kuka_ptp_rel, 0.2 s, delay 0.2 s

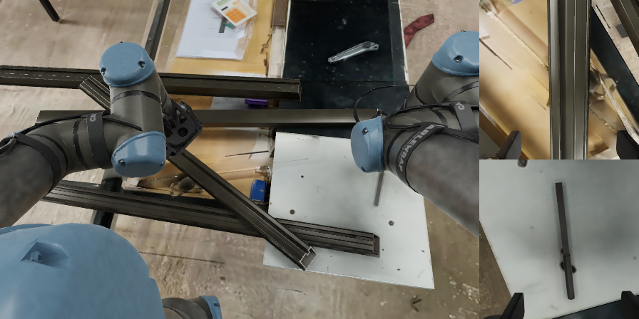R joints -74 -97 -126 -46 89 -147, 468 -261 73, 2 1 -100, 30 95 1, 88. L joints -73 -90 -134 -41 89 140, 423 233 80, 7 -1 -100, -83 55 -6, 87. Camera 71 0 759, 44 10 -89, 12 -99 -6

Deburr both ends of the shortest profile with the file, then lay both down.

R: PTP_REL {A1 -0.07, A2 -0.34, A3 -0.04, A4 0.24, A5 0.15, A6 -1.33}
